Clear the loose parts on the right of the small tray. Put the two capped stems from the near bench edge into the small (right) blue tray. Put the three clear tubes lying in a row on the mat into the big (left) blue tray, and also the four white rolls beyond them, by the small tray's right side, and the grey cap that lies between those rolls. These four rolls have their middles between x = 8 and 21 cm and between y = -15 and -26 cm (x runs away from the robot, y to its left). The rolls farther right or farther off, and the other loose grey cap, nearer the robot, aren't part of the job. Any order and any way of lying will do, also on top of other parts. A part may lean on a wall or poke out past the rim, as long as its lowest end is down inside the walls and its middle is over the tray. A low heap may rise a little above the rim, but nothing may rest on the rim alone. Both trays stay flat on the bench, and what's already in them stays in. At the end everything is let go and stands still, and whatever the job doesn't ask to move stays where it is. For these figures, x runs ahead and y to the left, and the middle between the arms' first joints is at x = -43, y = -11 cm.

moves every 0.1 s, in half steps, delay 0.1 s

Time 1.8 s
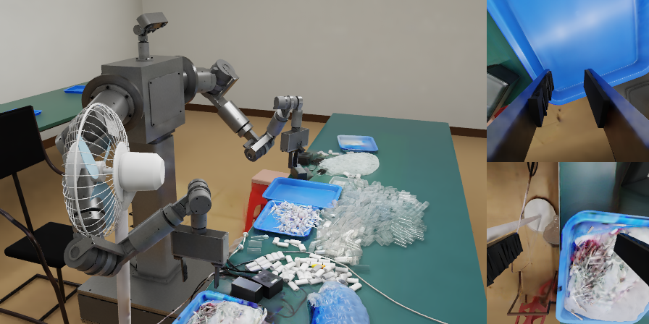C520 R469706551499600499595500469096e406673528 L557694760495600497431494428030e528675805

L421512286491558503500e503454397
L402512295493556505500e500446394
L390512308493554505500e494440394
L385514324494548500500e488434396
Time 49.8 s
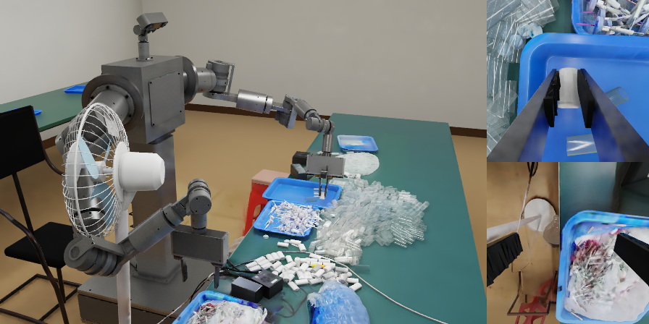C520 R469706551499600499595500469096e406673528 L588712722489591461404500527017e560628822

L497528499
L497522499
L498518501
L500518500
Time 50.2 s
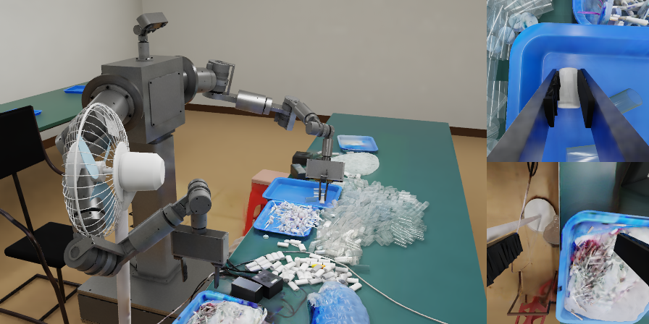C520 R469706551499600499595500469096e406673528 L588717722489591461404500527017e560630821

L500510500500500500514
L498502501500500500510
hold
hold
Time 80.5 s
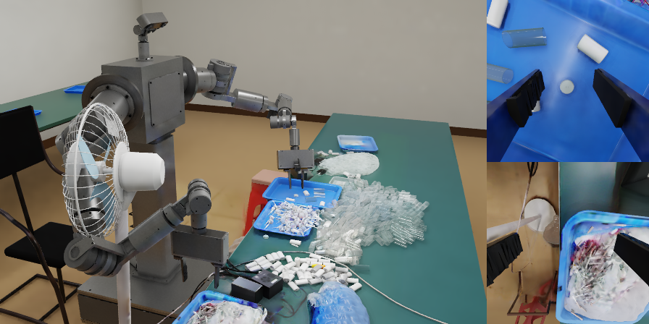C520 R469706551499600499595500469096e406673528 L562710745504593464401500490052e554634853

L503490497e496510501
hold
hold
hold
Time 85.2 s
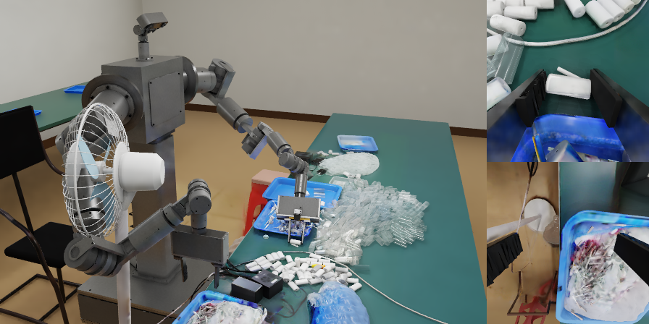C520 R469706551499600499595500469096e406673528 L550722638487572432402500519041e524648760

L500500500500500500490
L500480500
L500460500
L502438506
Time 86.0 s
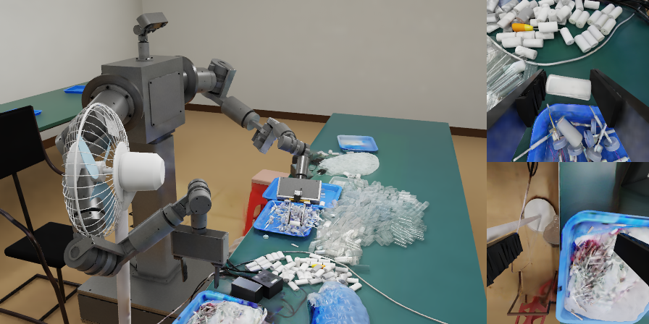C520 R469706551499600499595500469096e406673528 L550702643482572433403499525041e536644771

L506420576499528498490
L507428585498530501490
L508432586498530501490
L506462547500516500490
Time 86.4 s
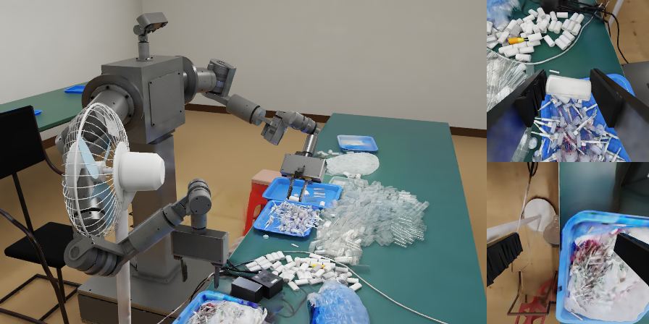C520 R469706551499600499595500469096e406673528 L550685661467572439412500547041e546639781

L505492507
hold
hold
hold
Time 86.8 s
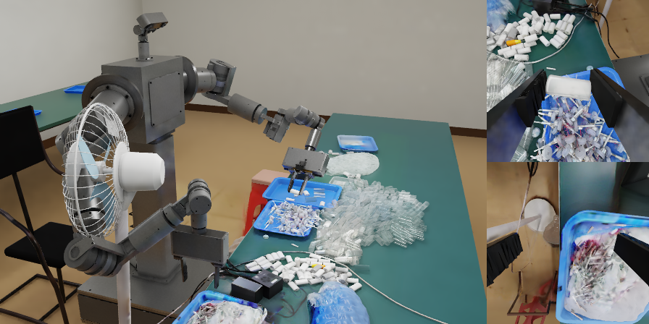C520 R469706551499600499595500469096e406673528 L551682664465572440414499550041e549637785

L504504511499502498490e505504513
L519522546501506496490e514504538
L535544590504512492490e524506568
L544560629505518492490e530504594
L541572662506524494490e532502618
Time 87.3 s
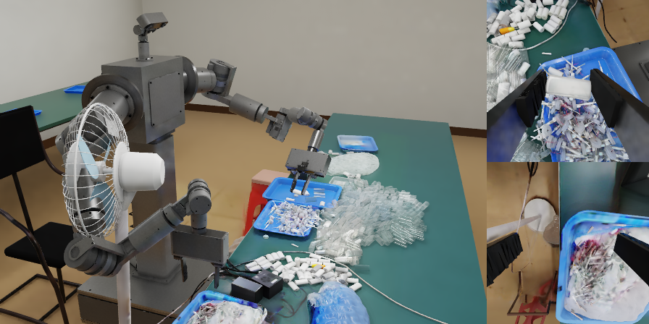C520 R469706551499600499595500469096e406673528 L555689679463574444418503557041e552638796

L534576688505526496490e526500635
L522572703504524499490e517498647
L502564706503524501490e504494647
L487556700500524506490e493490641
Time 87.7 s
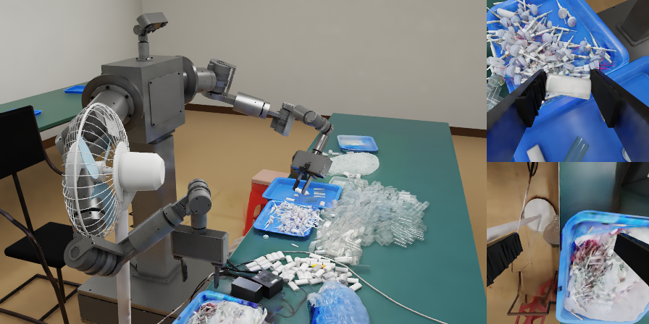C520 R469706551499600499595500469096e406673528 L560704720455577455432503573041e557638824

L476542681499520509490e485488624
L471528649499514509490e481488607
L472518610496508508490e482490581
L483508564497504503490e488492549
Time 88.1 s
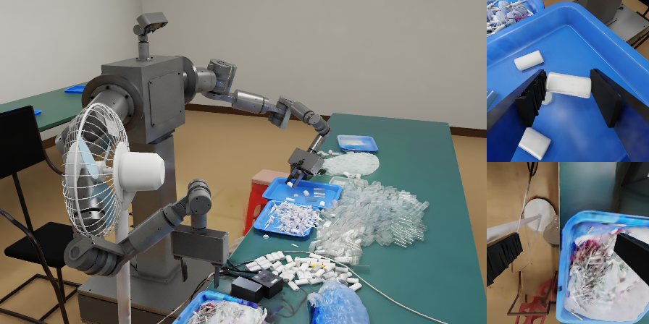C520 R469706551499600499595500469096e406673528 L554712756444573461443500582041e554636848

L496504523e495498517
hold
hold
hold
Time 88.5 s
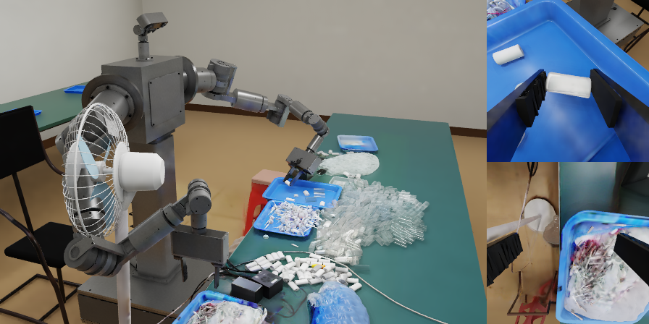C520 R469706551499600499595500469096e406673528 L553713762443572461444500583041e553635854

hold
L500512500
L500524500
L498526501
L498522501
L500518500
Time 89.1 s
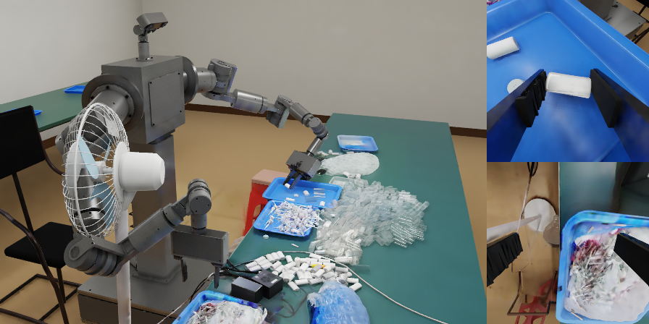C520 R469706551499600499595500469096e406673528 L553717762443572461444500583041e553636853

L500518500
L498510501501500502514
L498502501501500502510
hold
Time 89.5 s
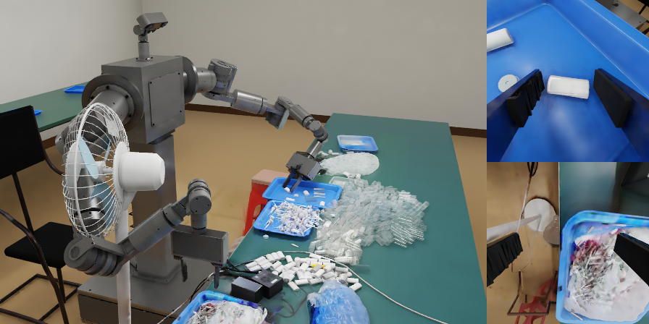C520 R469706551499600499595500469096e406673528 L553720762442572461444500583051e553637852

hold
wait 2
L500480500
L500460500
L507436495
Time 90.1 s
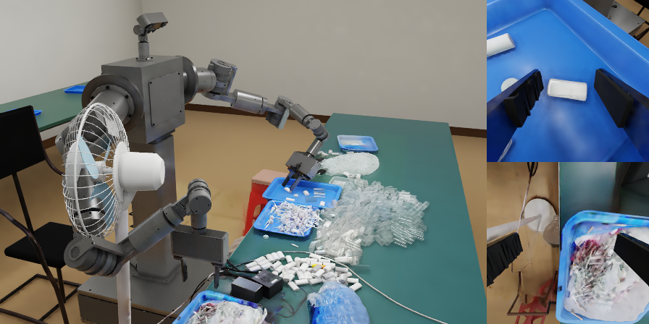C520 R469706551499600499595500469096e406673528 L552717762442572462444500583052e553636852

L510418492
L525410480
L538406469
L524446479
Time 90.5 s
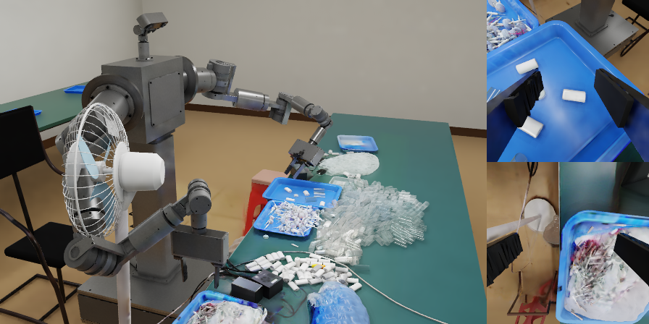C520 R469706551499600499595500469096e406673528 L556699759442572462444499583052e555631853

L508488493
hold
hold
hold
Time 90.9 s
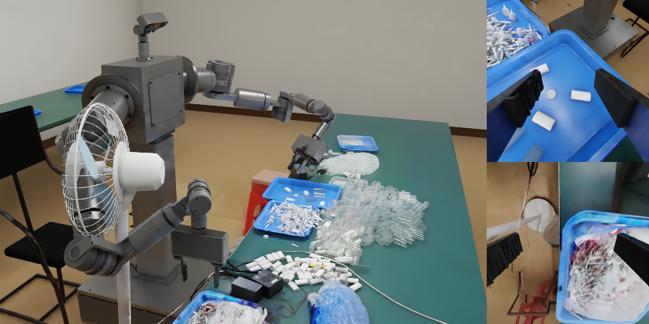C520 R469706551499600499595500469096e406673528 L558695757442572461444500583052e556628851

hold
hold
hold
hold
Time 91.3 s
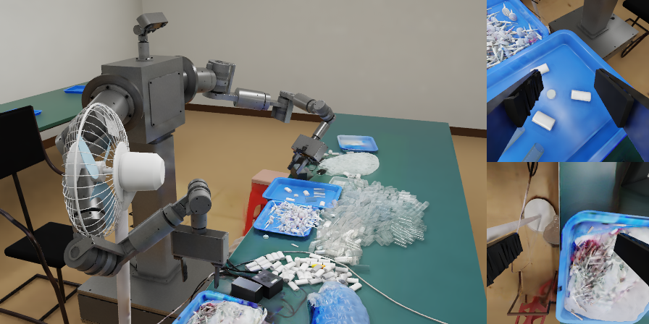C520 R469706551499600499595500469096e406673528 L558695757442572461444500583052e556628851

hold
hold
hold
hold
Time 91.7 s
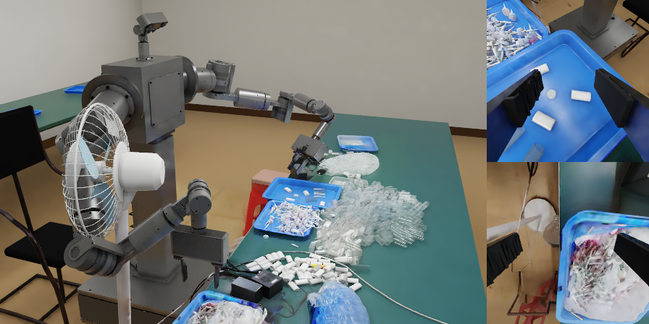C520 R469706551499600499595500469096e406673528 L558695757442572461444500583052e556628851

hold
hold
hold
hold
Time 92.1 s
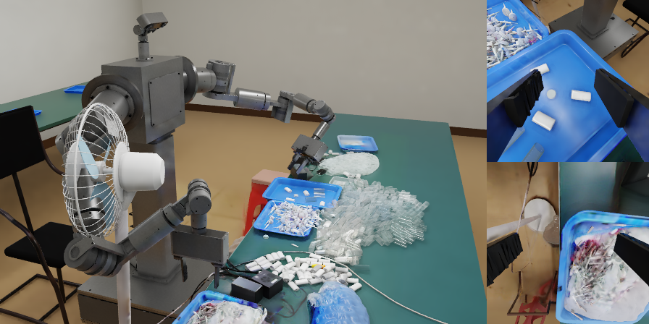C520 R469706551499600499595500469096e406673528 L558695757442572461444500583052e556628851

done
